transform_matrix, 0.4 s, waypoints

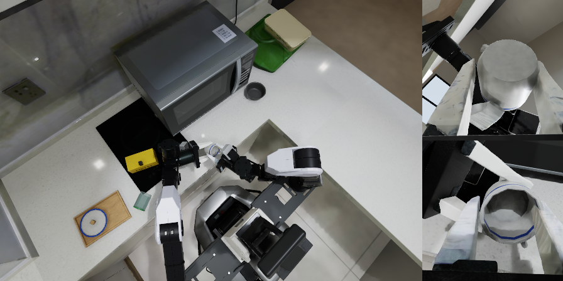R 344 -103 131, 95 17 -26, 17 -99 -2, 52. L 359 -97 120, -31 -93 -20, 59 -36 72, 52. Camera 164 69 926, 26 -23 -94, -66 -75 0
right matrix: 0.257 0.167 0.952 0.344 0.025 -0.986 0.166 -0.103 0.966 -0.019 -0.258 0.131; gripper: 0.052
left matrix: 0.743 0.590 -0.315 0.359 -0.110 -0.356 -0.928 -0.097 -0.660 0.724 -0.200 0.120; gripper: 0.052

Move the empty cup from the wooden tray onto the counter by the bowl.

right matrix: 0.263 0.167 0.950 0.344 0.028 -0.986 0.165 -0.102 0.964 -0.017 -0.264 0.130; gripper: 0.012
left matrix: 0.744 0.589 -0.316 0.358 -0.111 -0.357 -0.928 -0.097 -0.658 0.725 -0.200 0.119; gripper: 0.011
